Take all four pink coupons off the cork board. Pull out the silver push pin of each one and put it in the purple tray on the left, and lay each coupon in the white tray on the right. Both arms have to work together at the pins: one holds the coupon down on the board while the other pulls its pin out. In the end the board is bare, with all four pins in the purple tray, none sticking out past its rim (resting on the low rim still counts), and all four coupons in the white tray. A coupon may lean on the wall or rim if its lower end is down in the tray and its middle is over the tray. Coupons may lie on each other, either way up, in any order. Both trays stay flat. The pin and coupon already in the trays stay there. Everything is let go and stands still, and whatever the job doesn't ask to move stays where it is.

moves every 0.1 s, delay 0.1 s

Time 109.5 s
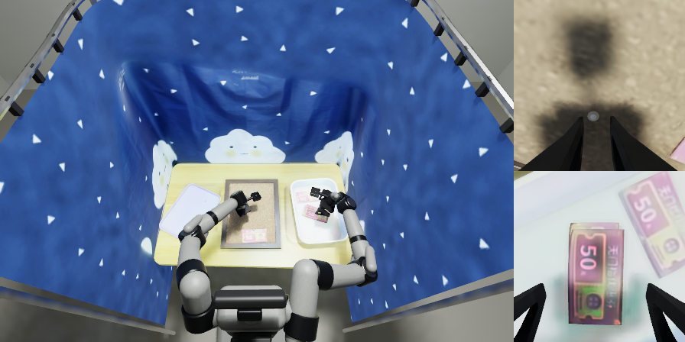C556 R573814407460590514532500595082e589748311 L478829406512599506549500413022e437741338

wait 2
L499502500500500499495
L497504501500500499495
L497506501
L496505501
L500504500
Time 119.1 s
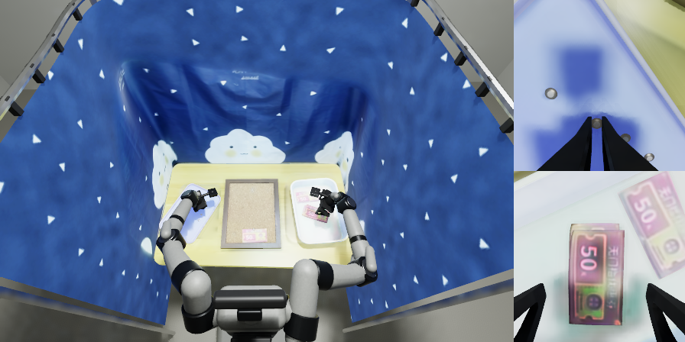C556 R573814407460590513532500595082e589748311 L423832414515599508543500410011e420736332

L500501500500501500510
hold
hold
hold
hold
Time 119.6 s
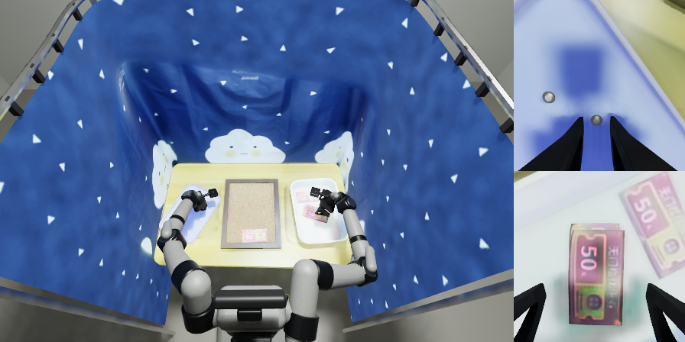C556 R573814407460590513532500595082e589748311 L423832414515599507542500409022e420737332

R495501497 L499496500
R489502495 L500491500
R479503490 L507484496
R472510483 L517477493
R471510481499500501495 L523475491e484486491
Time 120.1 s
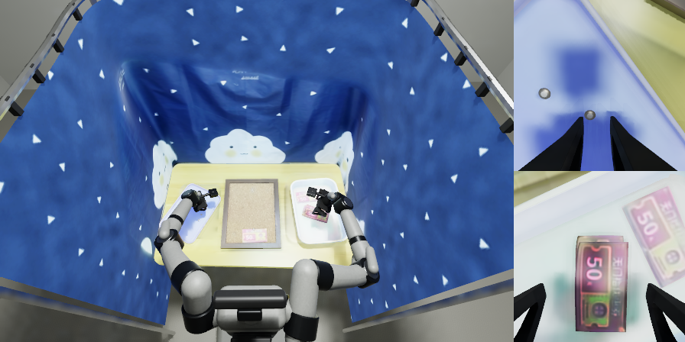C556 R567812405460590515532499595082e590747309 L425829412516599506542499409022e418735331

R475507483499499502495 L524477490e486488491
R478505485500499503495 L523481487
R485505490500500502495 L514488490
R481505488500499503495 L513488493
R474503485501498504495 L515487491
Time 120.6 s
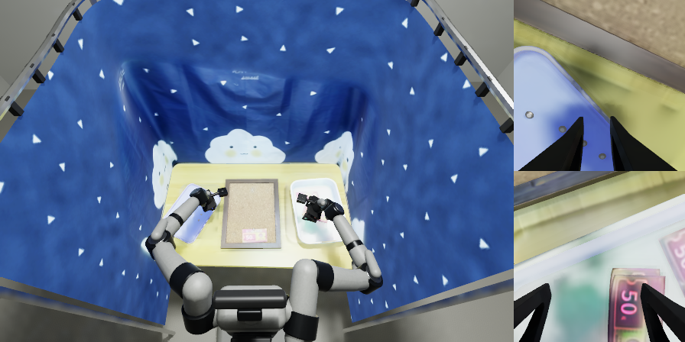C556 R554814398456589514530500595072e592748305 L438819408516598507542500409022e413729328

R473503485501498505495 L515488491
R476505484500499504495 L513494494
R473504483500498504495 L510500494
R474502486501498505495 L508504493
R474504485501498505495 L518505489500501499500
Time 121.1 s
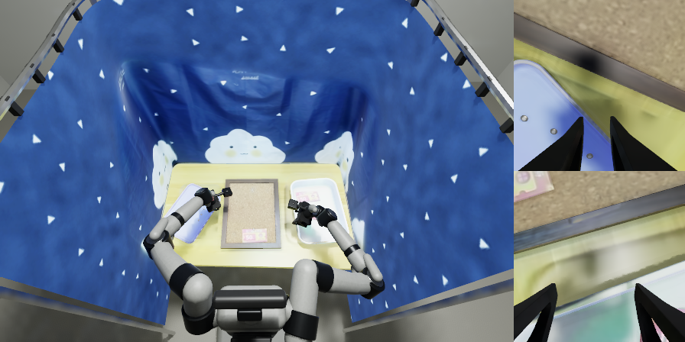C556 R540813391448584514526501597062e593750301 L444815405515598508542501409022e413727328

R472506483501498505495 L528506485
R474505485501498504495 L528507484499502499500
R476508485500498504495 L527508485
R475510485500499504495 L529507485500501500500
R472510485500499504495 L532508482
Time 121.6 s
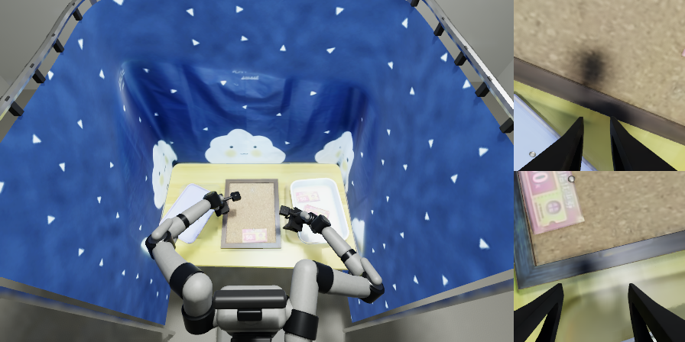C556 R528815384442580513523500597052e593753299 L456817400517598509541501409022e414729328

R472512485500498504495 L535508481499503499500
R473513487501498504495 L533508482
R475514488502499503495 L531507483500502500500
R472513487502498504495 L533509482
R472513487501498504495 L533511481499502499500
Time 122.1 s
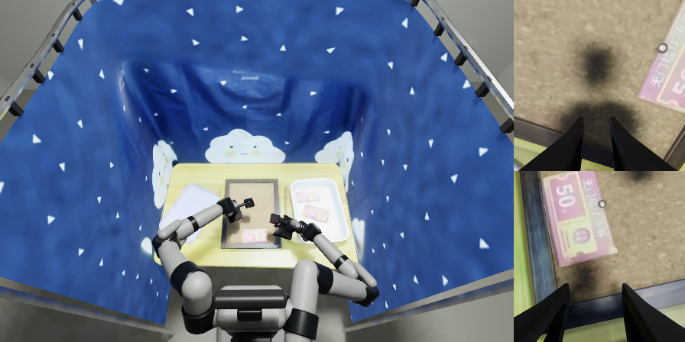C556 R515821376436576512520502598041e590759297 L472820394518598509538501407022e418734330

R473512488501498504495 L532511482
R484507493502499502495 L519507488
R488505495502499502495 L515507490
R488505496502499502495 L513509491
R487506494501499502495 L516509489
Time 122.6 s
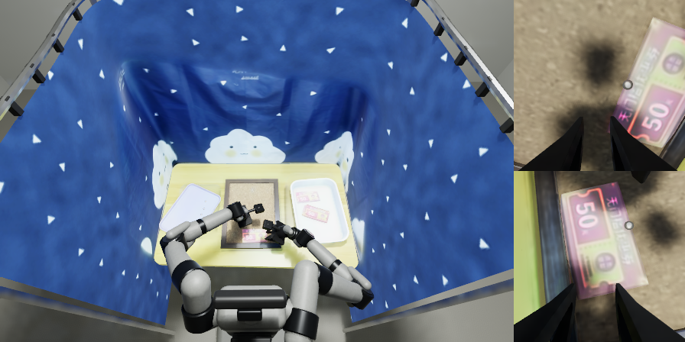C556 R506825372433573511518502598031e588764295 L484824388519598508537501407022e422740332

R489506494501499501495 L514507491
R491505497501500501495 L509506493
R493504498501500501495 L507505494
R494504498501500501495 L505505495
R496504498501500500495 L504504496
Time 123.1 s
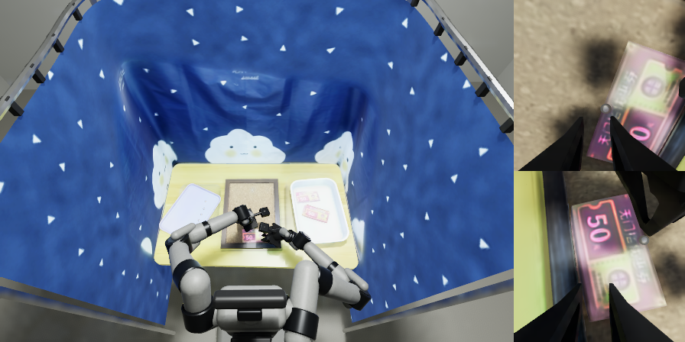C556 R501826369431572510517502599020e586767295 L490826385520598508536500407022e425744332

R495504498501500501495 L503504496
R496504498501500501495 L503504496
R496504498501499500495e500498502 L502504496
R496504499501499500495e500498503 L502504496
R499502501501500500495 L501503497
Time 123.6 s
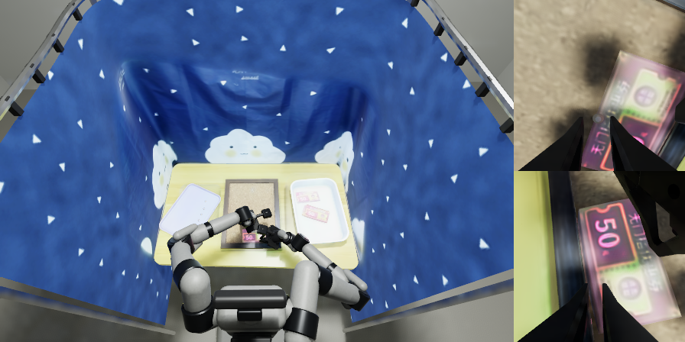C556 R499828367430571509515502599009e585768295 L492828384520598508536500407022e426745332

R501500504501501500495 L499502498
R501500503 L498502499
R501500503 L498502499
R501500503 L498501499
R501500503 L499501499
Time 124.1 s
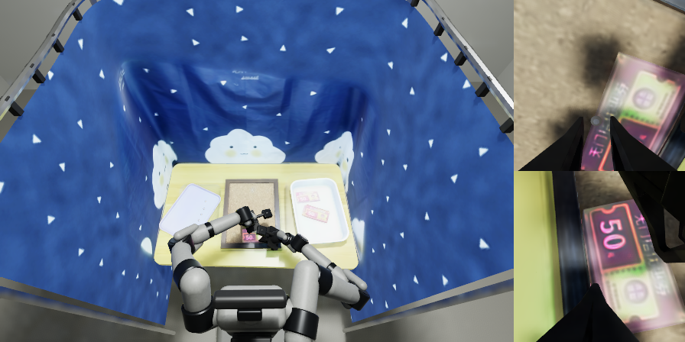C556 R498828367430571509515502599000e585767295 L493828384520598508536500407022e427746332

R501501502
hold
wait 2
R499503501 L497503499501501500496
R499505501 L496505499
R498505500 L496506498
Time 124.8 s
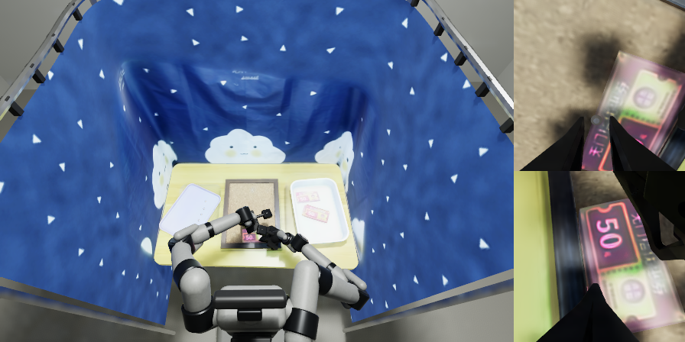C556 R498829368430571510516502599000e585768295 L492829384519598508536500407020e427746332

R498504499 L497505499
R498505499 L499504500
R499506499 L500505500
R499505498 L500505501
R499503497 L499504501
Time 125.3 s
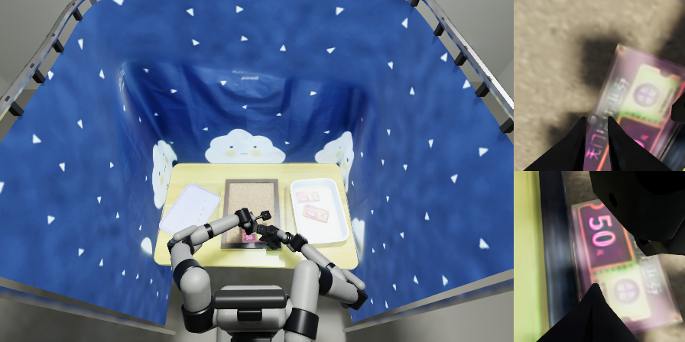C556 R498831369430571511517501599000e584769295 L491831383519598507536500407018e426747332

R499502497 L501503501
R499502498 L502502500
R499502498
R499502497
R499501497
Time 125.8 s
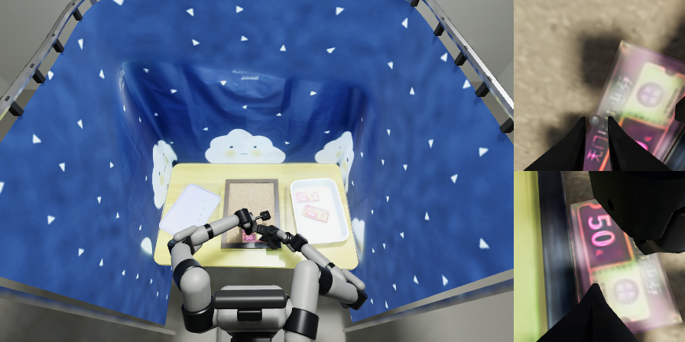C556 R498831369430571511517501599000e584769295 L491832383519598507536500407018e426747332

R499501498
hold
hold
hold
hold
hold
R500501499
hold
hold
hold
hold
R500501499
R500502499
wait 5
L501499500
L501497500
L502497500
L501498501
L501500501
L502500501
hold
L501501500
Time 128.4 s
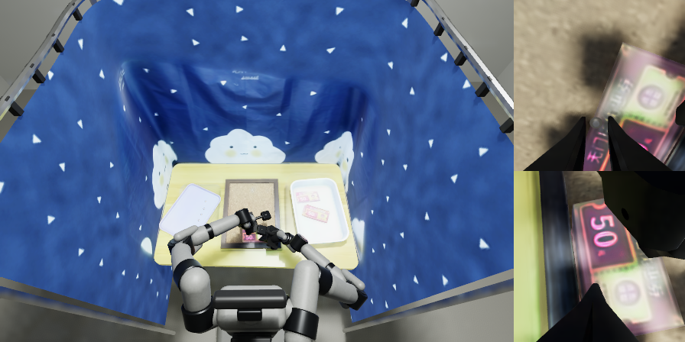C556 R498831369430571511516500599000e584769295 L491832384519598508536500407018e426747332

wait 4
L501500500499500500495
L501500500500500500495
L501500501500500500495
L500500502500500500495
L500500502500500500495
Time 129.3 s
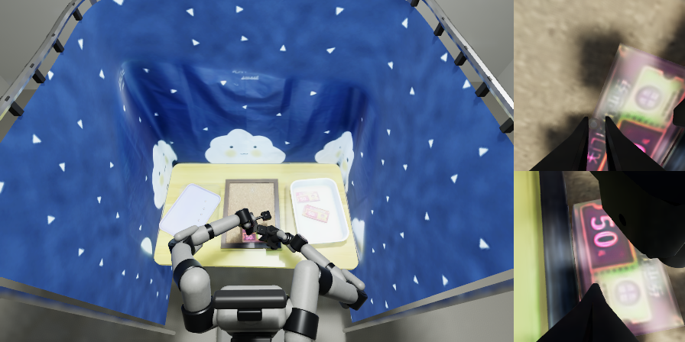C556 R498831369430571511516500599000e584769295 L492832383519598507536500407013e427747332

L500501501500500500495
L500500500500500499495
L500500500500500499495
L501500500500500499495
L502500499500500499507
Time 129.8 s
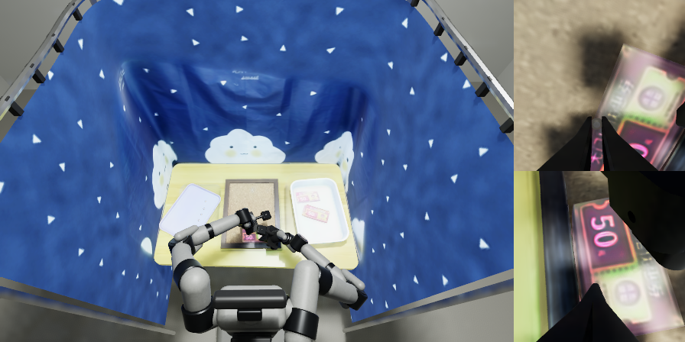C556 R498831369430571511516500599000e584769295 L491832384519598508536500407008e427747332

hold
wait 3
L501499500
L500497500
L500495500
L499494501
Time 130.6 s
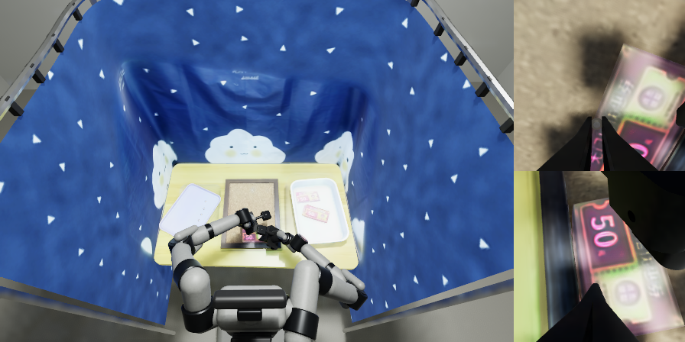C556 R498831369430571511516500599000e584769295 L491832384519598508536500407008e427747332

L499493501
L499492501
L500494500
L499496500
L499497500
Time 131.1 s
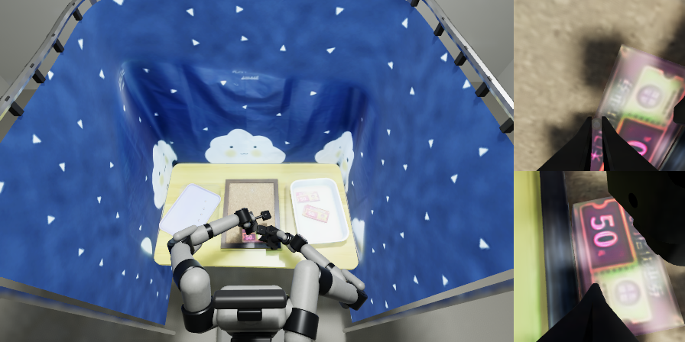C556 R498831369430570511516500599000e584769295 L491831384520598508535501406008e426747332

L500497500
L500497500
L500497500
L500497500
hold
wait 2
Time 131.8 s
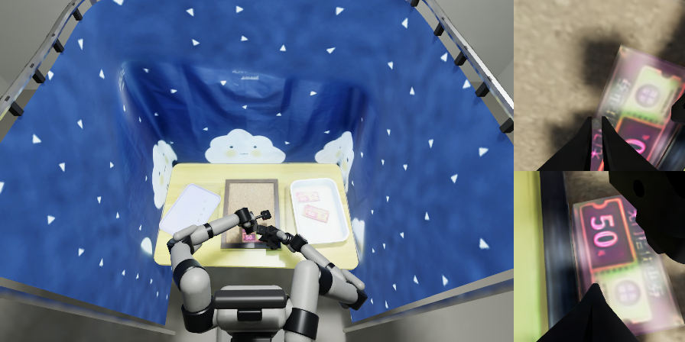C556 R498831369430570511516500599000e584769295 L491830384520598508536500407008e426746332

hold
L494498501
L489495501
R498501503 L477495503500498501500
R495501506 L470495504
R493501509 L465497505500498500500
R494501511 L463498506
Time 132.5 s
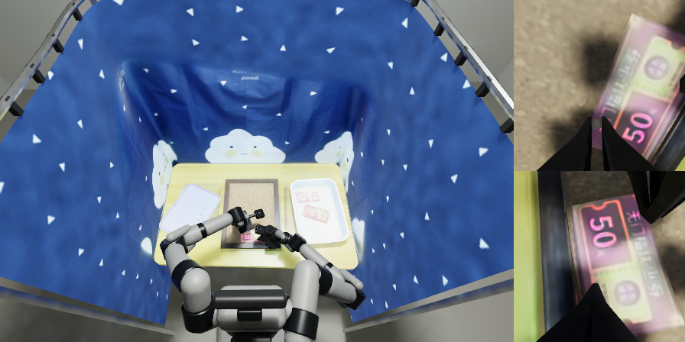C556 R496831370429570511516500599000e582770296 L481828384518598508538500407008e420743330

R498501509 L475500503500499500500
R499501509 L475500504501498500500
R498500509 L473500504
R500500508 L476501502
R503493505 L473501503500498500500
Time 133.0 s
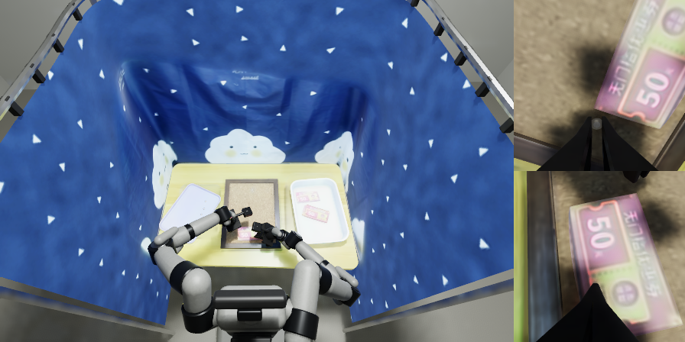C556 R492831373429569511516501599000e579772299 L467827386519598508541500409008e412738325

R504485504 L470500504
R504486504 L474501503
R500485507501498497540 L472500504501499502500
R497483509501497495540 L471500504501499500500
R497483510502498496540 L474501504
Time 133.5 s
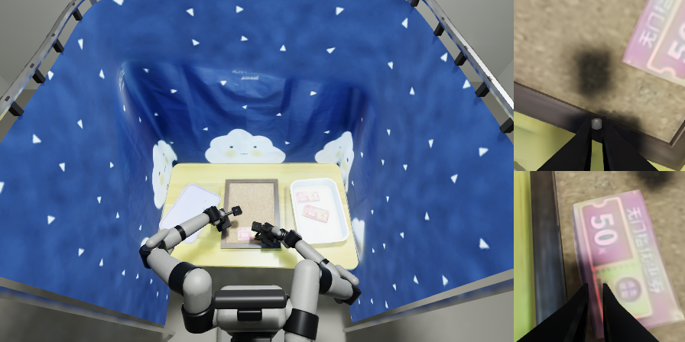C556 R493830372432573508515503599022e579771300 L456827386520598509542499409008e407734322

R495485513503497494540 L470502504500498501500
R494490512501495491540 L470500505
R494489513502496494526 L474499505
R496490516502497493510 L469500505501498501500
R495494513501496490500 L469500505501498500500
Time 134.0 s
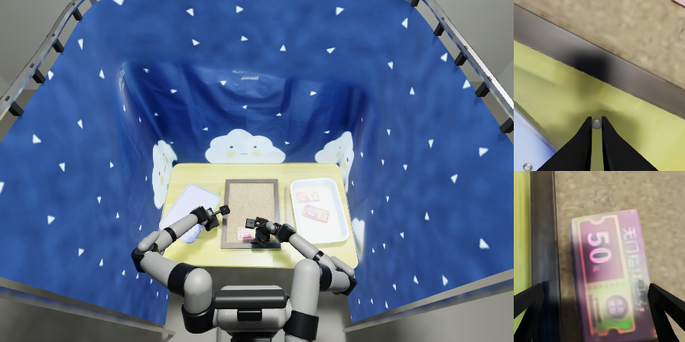C556 R490827374440580504508501600086e576768308 L442827387519598509545499411008e403731318

R495492512501497493500 L475500505
R494489515502497493500 L470501503
R495494514501496490500 L470501504500499500500
R495493512501497493500 L474500504
R495492513502497496500 L471504503
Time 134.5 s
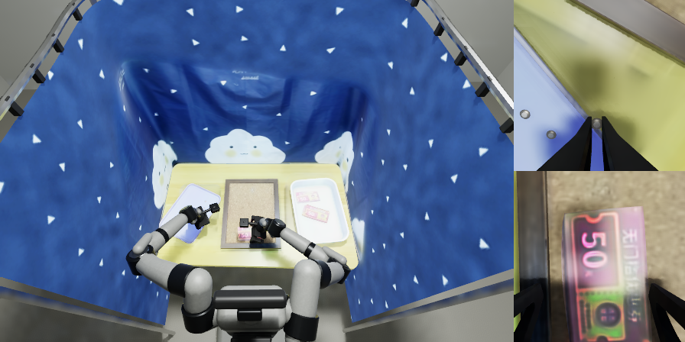C556 R487828376452588499501502600087e571765316 L428827390519598510548500412008e400729315

R498499511502498495500 L472508502
R499499508501499496500 L479506502
R498496507 L483508500
R501497509 L488509501
R502498508 L492510501
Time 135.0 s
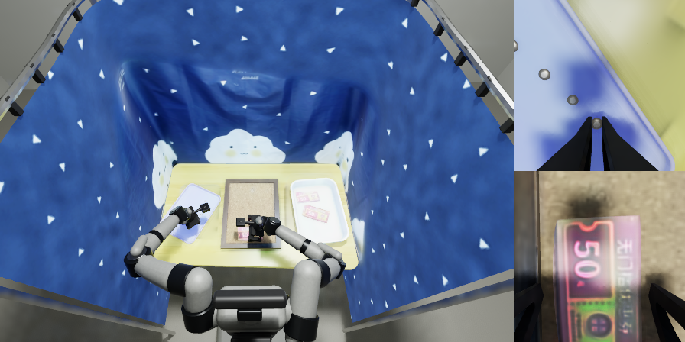C556 R486830378458590497498502600087e568764320 L417829390518598511548501412008e399729314

R500495507 L495511499
R499492507 L501507501500500500515e500509499
R500492507 L501503501500500500515
R500493507 L501502498499501500510
R500493507 L501502497
